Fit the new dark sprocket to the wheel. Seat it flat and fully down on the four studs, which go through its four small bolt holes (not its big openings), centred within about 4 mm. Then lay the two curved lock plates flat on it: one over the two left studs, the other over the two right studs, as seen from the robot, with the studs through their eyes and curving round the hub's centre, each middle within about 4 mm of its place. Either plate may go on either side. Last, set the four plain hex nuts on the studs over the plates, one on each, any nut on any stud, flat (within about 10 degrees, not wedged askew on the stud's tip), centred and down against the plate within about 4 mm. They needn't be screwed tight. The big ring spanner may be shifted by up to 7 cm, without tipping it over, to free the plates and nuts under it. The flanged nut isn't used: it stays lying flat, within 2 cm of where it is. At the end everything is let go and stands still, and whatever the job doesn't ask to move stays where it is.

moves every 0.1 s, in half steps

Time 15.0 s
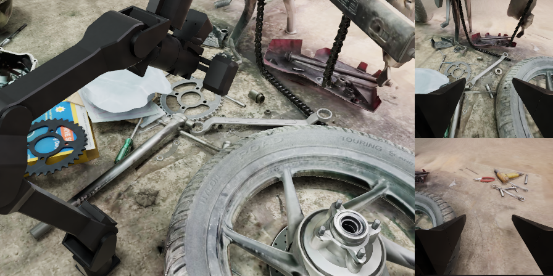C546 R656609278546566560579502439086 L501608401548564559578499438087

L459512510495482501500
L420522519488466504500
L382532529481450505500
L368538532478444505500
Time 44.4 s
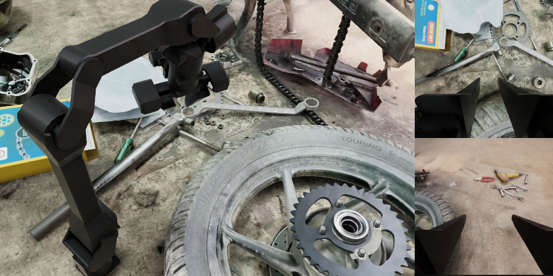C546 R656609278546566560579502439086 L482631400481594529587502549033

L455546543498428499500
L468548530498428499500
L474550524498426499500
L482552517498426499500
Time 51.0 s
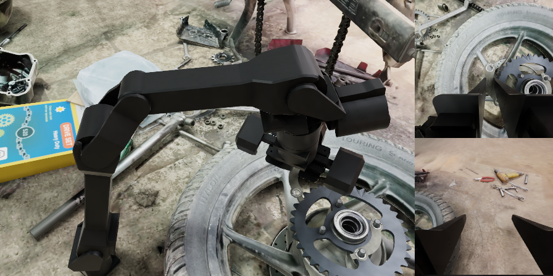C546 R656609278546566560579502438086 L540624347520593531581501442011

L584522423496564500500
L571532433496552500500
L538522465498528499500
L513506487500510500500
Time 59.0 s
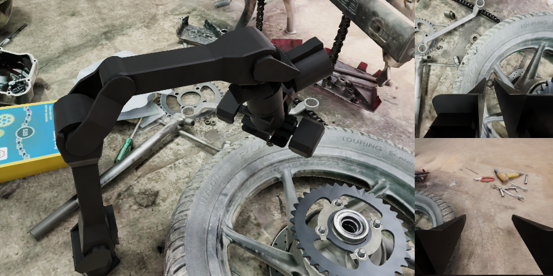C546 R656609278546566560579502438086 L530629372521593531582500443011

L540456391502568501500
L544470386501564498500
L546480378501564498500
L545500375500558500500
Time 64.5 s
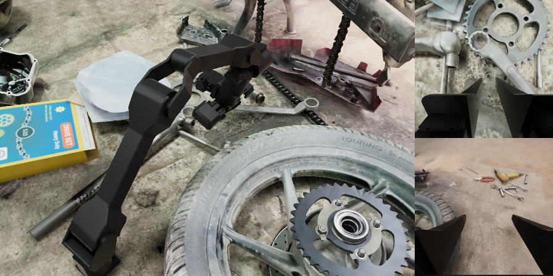C546 R656609278546566560579502438086 L504668433471593524564500577024

hold
hold
L499512502
L499526502
L496530502
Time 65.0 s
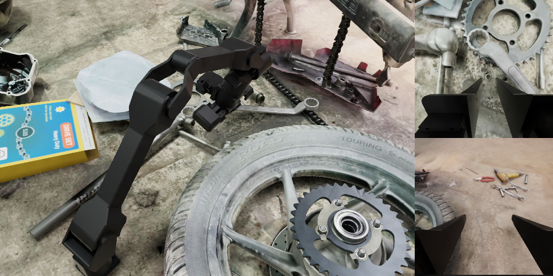C546 R656609278546566560579502438086 L504671433471593524563500577024

L496526502
L498516503
L499512502
L497508501498500499495
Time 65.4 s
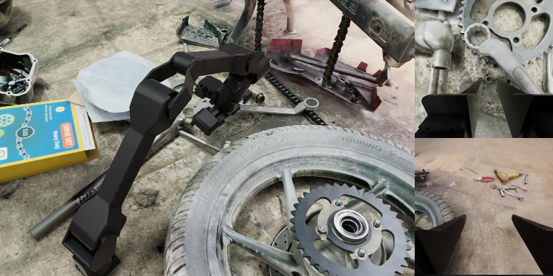C546 R656609278546566560579502438086 L503674433471593524563500577022

L500504500498502499495
L500502500499500502492
L500502500499500502493
L500502500500500500494
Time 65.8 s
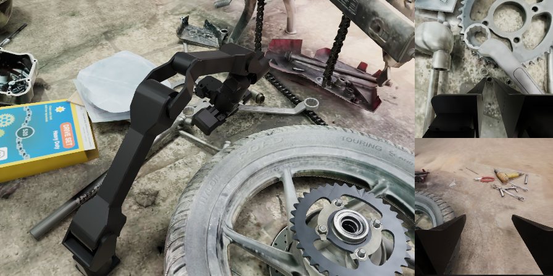C546 R656609278546566560579502438086 L503674433471593524564500577013

L500504500500500500495
L500502500500500500495
L500502500500500500495
L498500499500500500495
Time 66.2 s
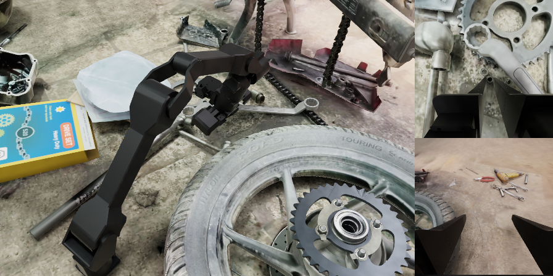C546 R656609278546566560579502438086 L503674434471593524564500577011

L500502500500500500495
L498502499500500500506
hold
L509466482
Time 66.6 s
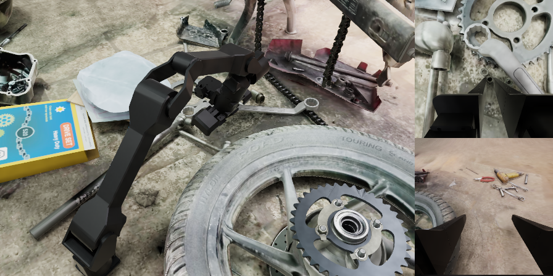C546 R656609278546566560579502438086 L503674434471593524564499577011

L515434467
L524400449500504500500
L530386439501510498500
L539396421501528498500
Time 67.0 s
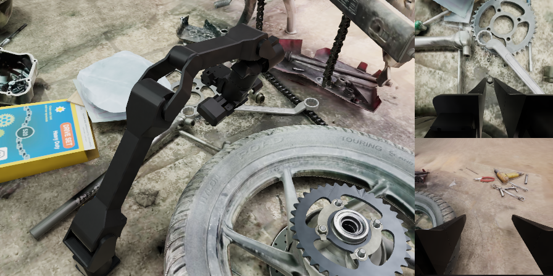C546 R656609278546566560579502438086 L509655423472593525568500574011

L545412406500544500500
L548438398502560501500
L549450396503568499500
L549458396503570499500
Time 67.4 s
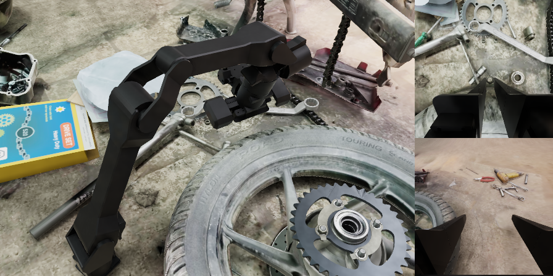C546 R656609278546566560579502438086 L519643402485593534592500540011

L550456395503570499500
L550456395500570500500
L550456395500568500500
L549458396503568499500
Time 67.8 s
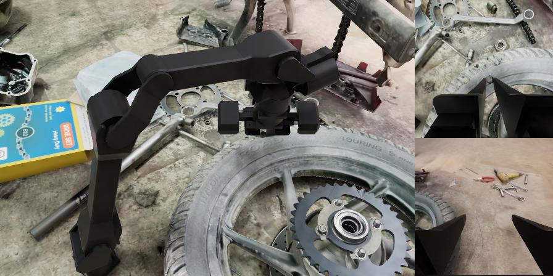C546 R656609278546566560579502438086 L528636384500593537600500499011

L547458395503570499500
L550456395501570498500
L550456395501570498500
L549458392501570498500
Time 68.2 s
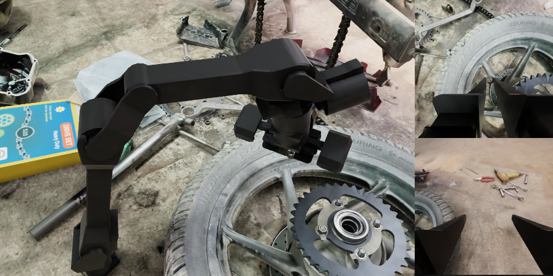C546 R656609278546566560579502438086 L539627360520593531585500447011

L549460392503570499500
L552472387503568499500
L556480382500568500500
L556498377500566500500
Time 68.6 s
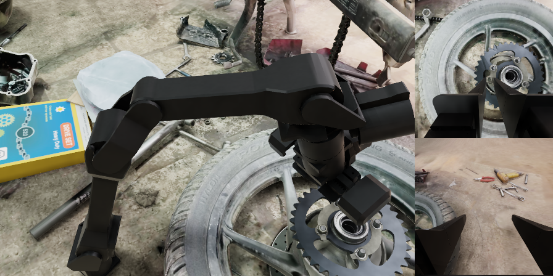C546 R656609278546566560579502438086 L550623336532593519551500414011

L556506377501564498500
L546520397503552499500
L538526418501540498500
L519516460501520498500
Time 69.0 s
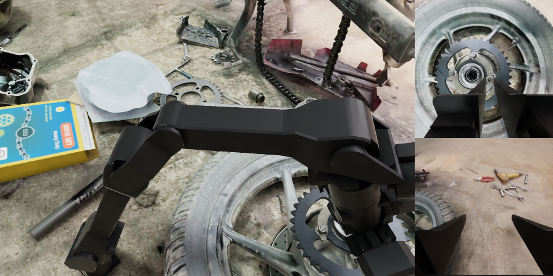C546 R656609278546566560579502438086 L558628317536593507519500402011

L507504488500508500500
L501496503
L501494503
hold
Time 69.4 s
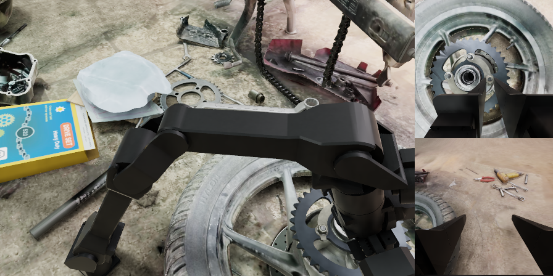C546 R656609278546566560579502438086 L558628317536593507518500402011

hold
hold
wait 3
L500506500499500497500
L498514499
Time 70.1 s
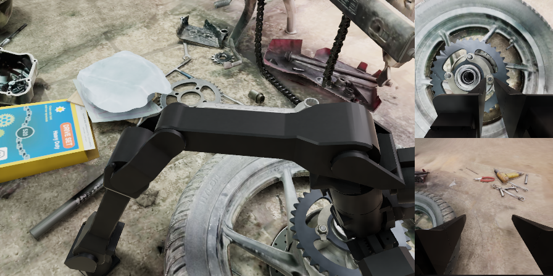C546 R656609278546566560579502438086 L558628317537593506518500402011

L498518499
L500516500
L500510500
L500512500
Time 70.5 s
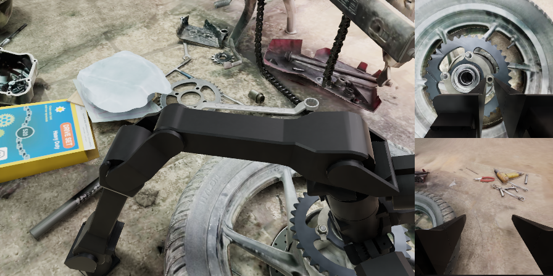C546 R656609278546566560579502438086 L558631317537593506518500402011

L500512500
L500514500
L500508500
hold
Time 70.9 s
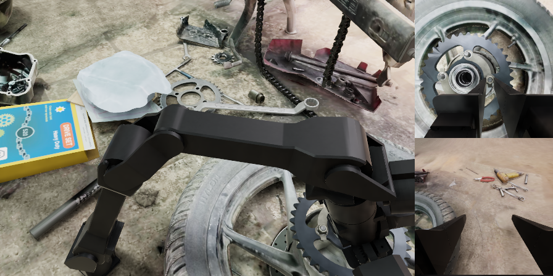C546 R656609278546566560579502438086 L558633316537593506517500402011

hold
hold
L500500500498498499514
L500500500500500500510
L499500502500500500505
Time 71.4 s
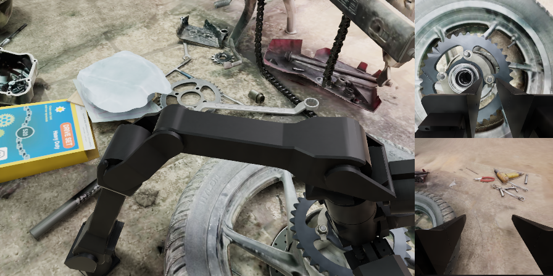C546 R656609278546566560579502438086 L558633316537593506518499402020

hold
L491468518500490500506
L483436532500480500500
L462446578501456498507
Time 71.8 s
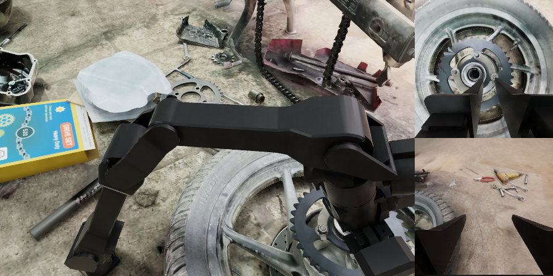C546 R656609278546566560579502438086 L556625321537592510527500404023

L443480613501436498507
L436504632500428500508
L435508629500428500500
L435520627500432500500
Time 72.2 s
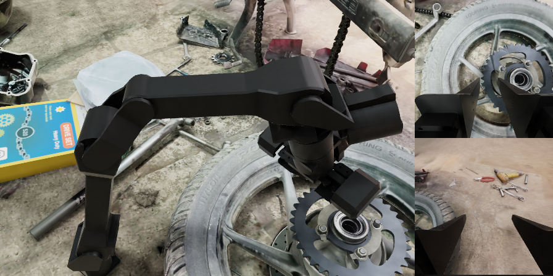C546 R656609278546566560579502438086 L544625346528592527569500427033

L434526628500434500500
L435532627499438502500
L436534625497438501500
L436536625497438501500
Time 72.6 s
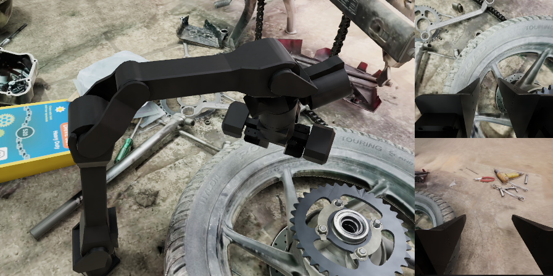C546 R656609278546566560579502438086 L531632372513593535593501463033

L436536625497440501500
L437538623499440502500
L435538622497440501500
L437536623497438501500
